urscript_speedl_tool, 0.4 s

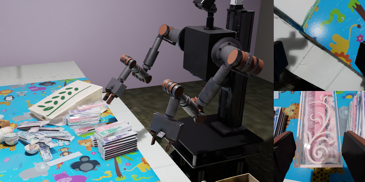R -190 748 1875, -57 77 -29, -46 -1 89, 49. L 113 775 1352, -27 96 -9, -83 -18 53, 72. Camera 946, 0 34 94, 100 0 0

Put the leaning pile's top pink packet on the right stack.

speedl(in_tool([-0.011, -0.268, -0.056, 0.22, 0.00, -0.25]), a=5) # right
rq_move(117) # right
speedl(in_tool([0.000, 0.000, 0.000, 0.00, 0.00, 0.00]), a=5) # left
rq_move(0) # left
